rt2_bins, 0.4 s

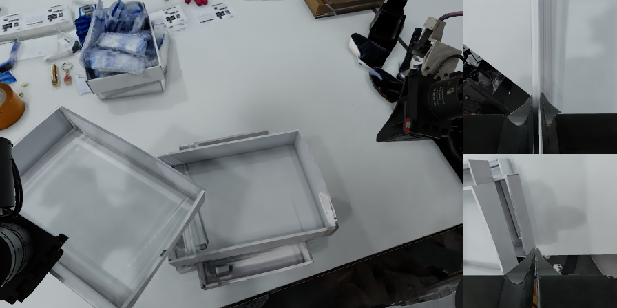R 310 -311 268, 47 24 -85, -22 -90 -37, 0. L 246 243 290, 38 34 -86, 69 -73 2, 5. Camera 112 20 703, 46 -13 -88, -27 -96 0

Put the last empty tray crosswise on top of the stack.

0 128 128 128 128 128 128 255 138 90 125 129 131 89 255
